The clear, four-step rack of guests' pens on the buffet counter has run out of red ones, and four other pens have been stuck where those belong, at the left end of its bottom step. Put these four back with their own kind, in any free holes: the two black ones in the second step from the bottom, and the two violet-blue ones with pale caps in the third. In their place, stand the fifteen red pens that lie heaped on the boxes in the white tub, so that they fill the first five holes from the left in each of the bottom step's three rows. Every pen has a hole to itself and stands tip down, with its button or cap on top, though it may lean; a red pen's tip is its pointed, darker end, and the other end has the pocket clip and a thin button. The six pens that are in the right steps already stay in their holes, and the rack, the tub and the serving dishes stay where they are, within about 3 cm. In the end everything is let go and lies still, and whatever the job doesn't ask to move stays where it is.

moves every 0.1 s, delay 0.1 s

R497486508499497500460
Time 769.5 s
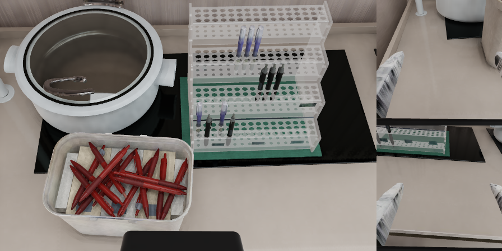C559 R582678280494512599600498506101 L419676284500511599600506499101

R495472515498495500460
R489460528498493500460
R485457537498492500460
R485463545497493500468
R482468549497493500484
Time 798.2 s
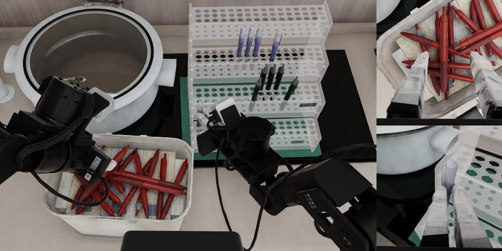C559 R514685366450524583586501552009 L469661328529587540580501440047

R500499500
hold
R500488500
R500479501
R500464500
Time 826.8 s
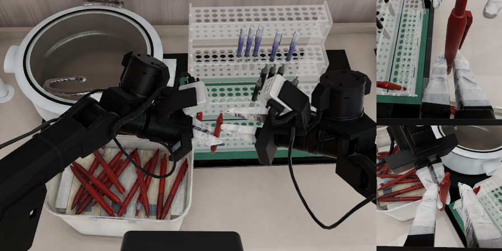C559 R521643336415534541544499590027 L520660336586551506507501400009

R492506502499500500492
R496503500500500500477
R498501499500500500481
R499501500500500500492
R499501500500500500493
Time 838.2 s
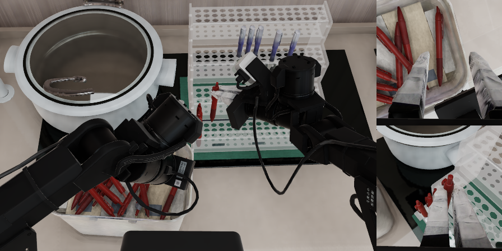C559 R520664365427538557562501578008 L501663322529589535591486461045

hold
hold
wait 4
R498503501 L498508493496500504478
R495505501499500499493 L496517487492500509478
R494506500 L496528481489501513487
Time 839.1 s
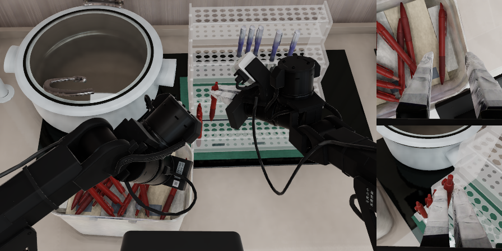C559 R520664366427538558562501578008 L499664321526591533592487463031

R494508501 L497536478487501515500
R497507501 L500537481489502514500
R499507501 L502534487491502511500
R499509500 L503529495495501506500
R500511500 L502525499497501504500
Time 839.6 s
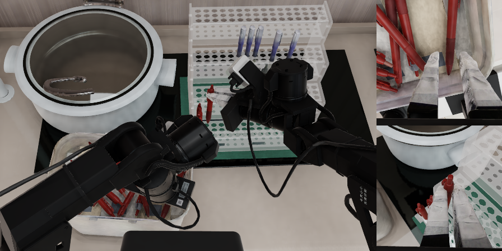C559 R518667366428538557562501578008 L497676315509598519593499464024

R500514500 L501516499
R500515500 L501507499
R499515501 L501502499500501500491
R499514502 L501501499500501500491
R499510502 L500501498500501500480
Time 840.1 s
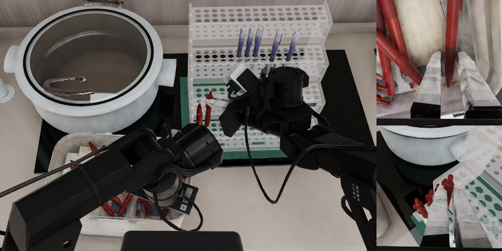C559 R517673366428538557562501578008 L497682315506598517593501463018

R499507502 L501500499500501500484
R500503501500500499514 L500500499500500500492
R500502501500500499514 L500500500500500500492
R500500500499500500511 L500500500500500500492
hold
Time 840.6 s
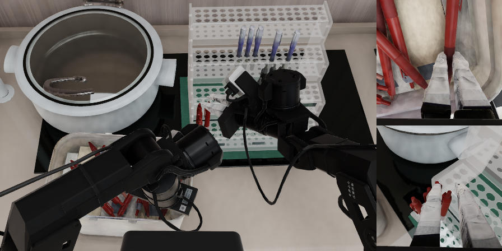C559 R517675367428539557562500578020 L497682314506598517593501463008

hold
hold
hold
L500491500502500498492
L501481500504500496492
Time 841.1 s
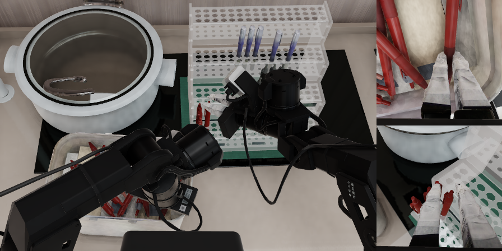C559 R517675367428539557562501578021 L497682314506598517593501463008

R509491493 L501472500505500494492
R518482486 L501468500506500493492
R522468476495502505514 L501472500505500493492
R523458471490504509514 L501477500505501494492
R520455465486505511507 L507472505510505490492
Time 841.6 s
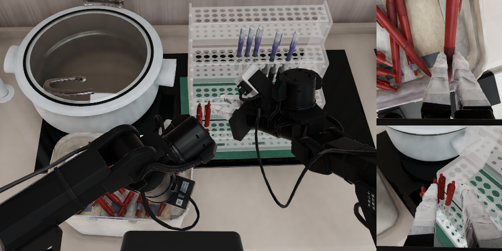C559 R522667360427539556563508577030 L497672315514596523593496463008

R520453463484506512500 L513465509516508485492
R518452462483505512500 L515462513522510481492
R517451463483505512500 L516462514526512480492
R506449465482503513500 L514462513528511481492
R497449464481501514500 L514462513529510481492
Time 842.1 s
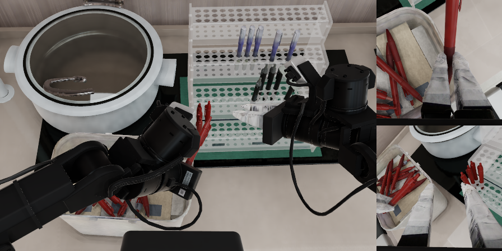C559 R530646342423540550564545562034 L507659322543577547582487445008

R490459473485499511500 L510470509523507485492
R486471481489497508500 L505479505516504490492
R490487492494498504500 L501489502508502495492
R496497498 L500495500502500498492
L499498499
